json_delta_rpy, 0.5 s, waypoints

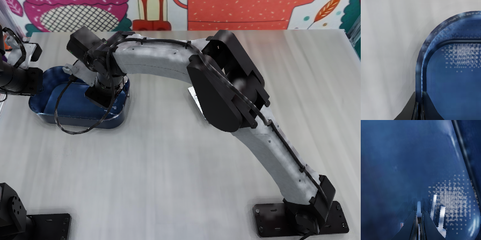R 335 158 32, 23 32 -92, 89 -45 6, 6. L 366 330 51, 45 -11 -89, -14 -99 5, 4. Camera -118 -12 636, 53 -5 -85, -5 -100 3

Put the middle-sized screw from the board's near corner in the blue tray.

{"right": {"position": {"x": -0.7, "y": -0.4, "z": -0.5}, "grip": 0.26}, "left": {"position": {"x": -0.1, "y": 0.6, "z": -0.1}, "rotation": {"roll": 0.3, "pitch": 0.1, "yaw": -0.1}, "grip": 0.40}}
